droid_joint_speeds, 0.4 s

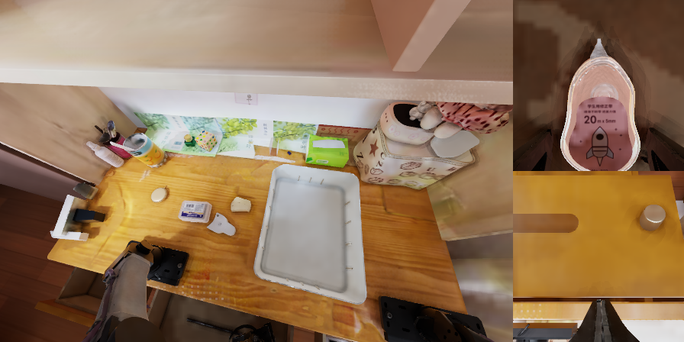R joints 159 147 102 -88 15 -15, -257 -206 165, 72 0 -70, 0 100 0, 0. L joints -114 137 63 -10 5 36, -161 27 43, -12 -5 -99, -49 87 1, 63. Camera 52 5 744, 46 17 -87, 19 -98 -9

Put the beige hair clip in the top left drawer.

[0.00, 0.00, 0.00, 0.00, 0.00, 0.00, 1.00, -0.02, -0.47, -0.03, -0.59, -0.10, 0.28, 0.29]
